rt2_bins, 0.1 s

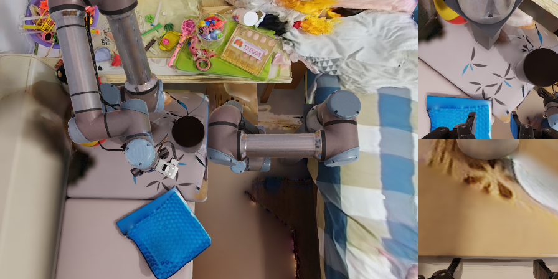R -3 -85 191, 46 0 -89, -1 -100 0, 88. L -216 247 822, 8 4 -100, 59 -81 1, 48. Camera -435 43 2004, 26 1 -97, 2 -100 0

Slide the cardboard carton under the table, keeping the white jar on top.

0 133 128 128 128 127 128 0 128 128 128 128 128 128 114
